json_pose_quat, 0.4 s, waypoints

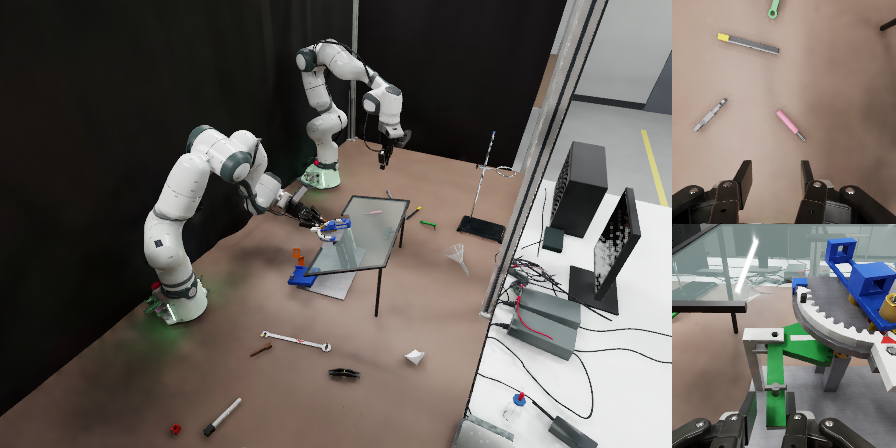R 259 32 130, 89 14 -43, 16 -99 0, 28. L 382 400 285, -4 2 -100, 4 -100 -2, 44. Camera 954 -1103 1122, -39 70 -60, 88 48 0
{"right": {"position": [0.259, 0.032, 0.130], "rotation": [0.044, -0.842, -0.066, -0.534], "gripper": 0.028}, "left": {"position": [0.382, 0.400, 0.285], "rotation": [0.010, -1.000, -0.018, 0.022], "gripper": 0.044}}

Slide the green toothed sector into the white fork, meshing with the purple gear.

{"right": {"position": [0.245, 0.027, 0.131], "rotation": [0.043, -0.851, -0.059, -0.520], "gripper": 0.027}, "left": {"rotation": [0.009, -1.000, -0.015, 0.021]}}
